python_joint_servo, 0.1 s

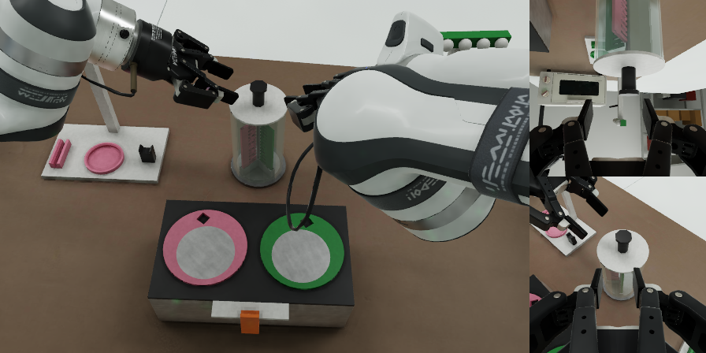R joints 40 -8 4 -133 60 180 -60, 513 -14 280, 58 57 -59, 70 -71 0, 34. L joints -8 -1 -13 -122 -69 132 -77, 570 100 242, 21 -79 -58, 97 26 0, 56. Camera 36 4 733, 59 4 -81, 9 -100 1
right.servo_j([0.693, -0.137, 0.066, -2.321, 1.051, 3.135, -1.044])
right.gripper.move(0.034)
left.servo_j([-0.144, -0.012, -0.234, -2.123, -1.207, 2.307, -1.344])
left.gripper.move(0.056)

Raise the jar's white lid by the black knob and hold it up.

left.servo_j([-0.144, -0.011, -0.234, -2.122, -1.208, 2.307, -1.345])
